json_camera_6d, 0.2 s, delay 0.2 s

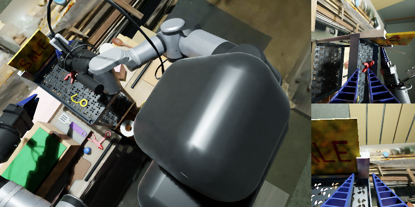R -369 -222 708, -78 -48 41, 57 -81 15, 40. L -434 -21 657, 9 -76 64, 16 -62 -76, 19. Camera 950, 0 -18 -98
{"right": {"position": [-0.369, -0.222, 0.708], "rotation": [-0.260, -0.349, -0.900, 0.575, -0.805, 0.146], "gripper": 0.040}, "left": {"position": [-0.434, -0.021, 0.657], "rotation": [-0.982, -0.175, -0.065, 0.162, -0.625, -0.764], "gripper": 0.019}}

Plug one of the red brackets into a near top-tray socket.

{"right": {"position": [-0.321, -0.184, 0.689], "rotation": [-0.405, -0.392, -0.826, 0.547, -0.828, 0.125], "gripper": 0.041}, "left": {"position": [-0.434, -0.021, 0.657], "rotation": [-0.983, -0.175, -0.064, 0.161, -0.625, -0.764], "gripper": 0.020}}
